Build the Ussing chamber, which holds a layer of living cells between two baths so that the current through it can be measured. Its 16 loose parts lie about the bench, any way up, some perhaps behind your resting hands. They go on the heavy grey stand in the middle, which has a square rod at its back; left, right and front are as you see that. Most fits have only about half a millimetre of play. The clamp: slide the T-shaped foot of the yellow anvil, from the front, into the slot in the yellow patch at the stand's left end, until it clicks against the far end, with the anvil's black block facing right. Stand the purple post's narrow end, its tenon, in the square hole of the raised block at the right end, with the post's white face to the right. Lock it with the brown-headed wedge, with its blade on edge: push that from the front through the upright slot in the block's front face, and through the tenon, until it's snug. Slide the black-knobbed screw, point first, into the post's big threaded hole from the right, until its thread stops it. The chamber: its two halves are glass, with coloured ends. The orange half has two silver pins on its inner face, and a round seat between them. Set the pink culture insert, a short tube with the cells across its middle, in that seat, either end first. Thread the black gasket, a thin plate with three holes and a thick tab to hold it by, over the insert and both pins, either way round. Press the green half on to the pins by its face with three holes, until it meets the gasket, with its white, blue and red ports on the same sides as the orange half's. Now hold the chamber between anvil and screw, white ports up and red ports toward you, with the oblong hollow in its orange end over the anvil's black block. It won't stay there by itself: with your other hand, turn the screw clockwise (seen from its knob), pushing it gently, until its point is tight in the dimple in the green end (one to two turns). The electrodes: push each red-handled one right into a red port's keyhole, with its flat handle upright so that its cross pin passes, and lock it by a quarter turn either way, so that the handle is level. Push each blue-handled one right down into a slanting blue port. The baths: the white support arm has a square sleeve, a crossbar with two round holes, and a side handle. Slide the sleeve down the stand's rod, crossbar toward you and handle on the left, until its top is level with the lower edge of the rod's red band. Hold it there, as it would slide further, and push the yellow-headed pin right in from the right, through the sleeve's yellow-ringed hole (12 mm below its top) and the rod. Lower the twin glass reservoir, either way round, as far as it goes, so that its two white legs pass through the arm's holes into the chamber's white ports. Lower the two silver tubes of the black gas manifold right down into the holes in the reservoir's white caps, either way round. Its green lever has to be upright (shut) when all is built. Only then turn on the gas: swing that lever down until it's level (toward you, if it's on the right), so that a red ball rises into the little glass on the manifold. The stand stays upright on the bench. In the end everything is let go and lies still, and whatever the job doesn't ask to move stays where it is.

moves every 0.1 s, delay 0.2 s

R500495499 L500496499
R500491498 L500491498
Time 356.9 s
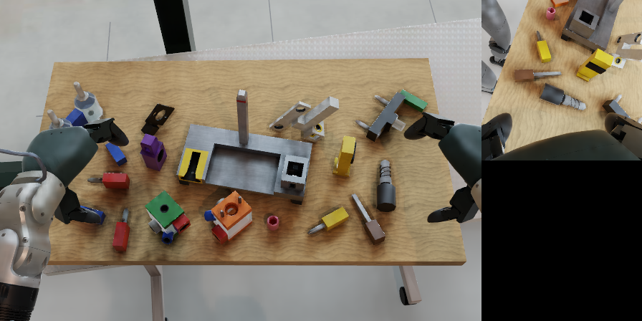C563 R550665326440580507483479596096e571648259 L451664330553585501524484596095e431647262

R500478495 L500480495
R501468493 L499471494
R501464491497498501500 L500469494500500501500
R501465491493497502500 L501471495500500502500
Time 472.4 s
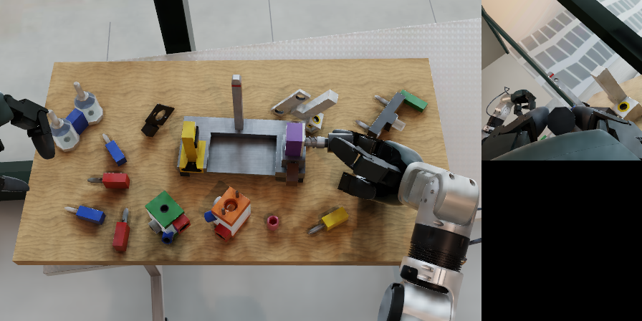C563 R524659340417465543506571570024e544654279 L435640322558575467536513593040e425631269

R494500500
R496500499
R496500499
R496500499
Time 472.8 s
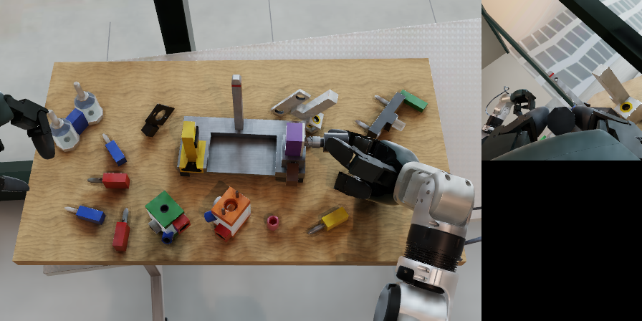C563 R523659340417465543507571570024e543655279 L435640322558575467536513593040e425631269

R497500500
R497500500
R497500499
R498500499
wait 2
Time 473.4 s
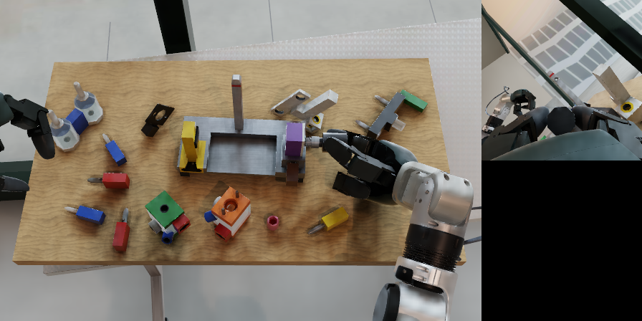C563 R523659340417465543506571570024e543655279 L435640322558575467536513593040e425631269

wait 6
R498500500500500500533
R498500500500500500533
R503497502500500500525
R511495506499501498517
R518488511501500495493
R525481516505498492490
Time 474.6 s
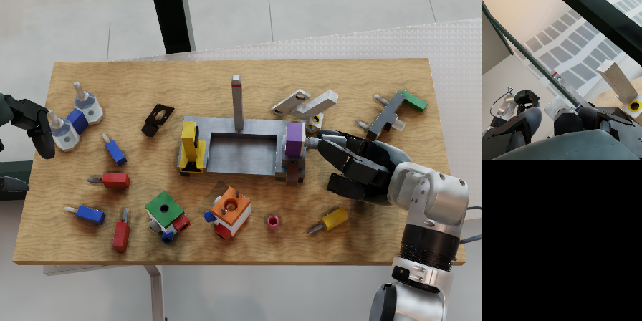C563 R521658340417463542502573568043e544653280 L435640322558575467536513593040e425631269

R526476517510492484493
R525474516514488478500
R519476511516485473500
R516480507517484471500
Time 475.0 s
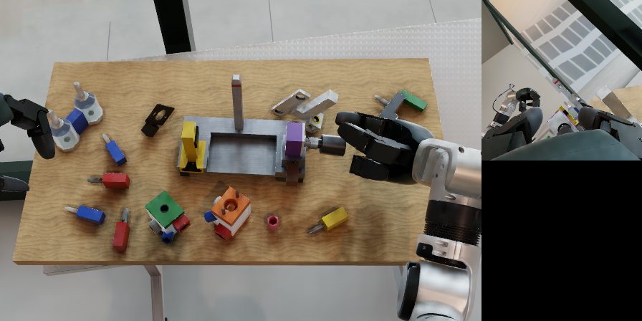C563 R528651344409472530505566575038e550646284 L435640322558575467536513593040e425631269

R513484503518484469500
R512484501519484469500
R509484499520484469500
R507483498521484468500
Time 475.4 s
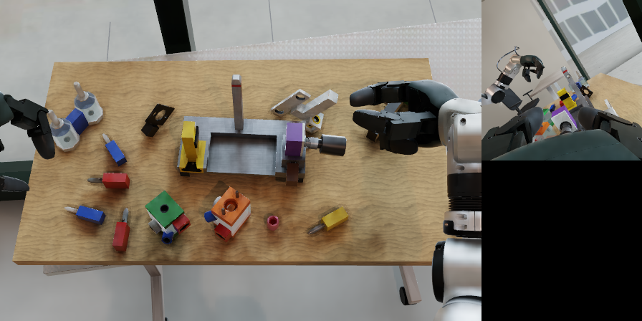C563 R530647343400498506504551586037e557638287 L435640322558575467536513593040e425631269

R504484495521484469500
R502484494521484469500
R499485492522484469500
R498486491523484470500
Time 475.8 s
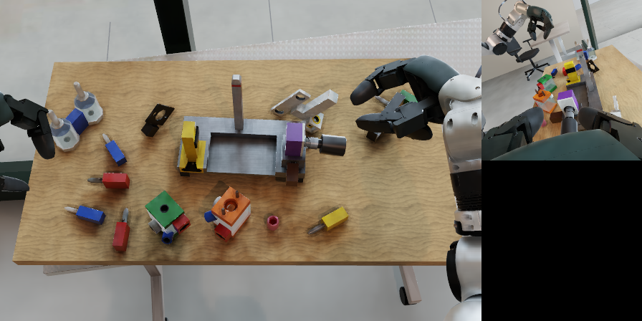C563 R528645338408535483494531595037e560634287 L435640322558575467536513593041e425631269

R495488488523484470500
R493490486522484471500
R488494483523484471500
R486497482523485471500
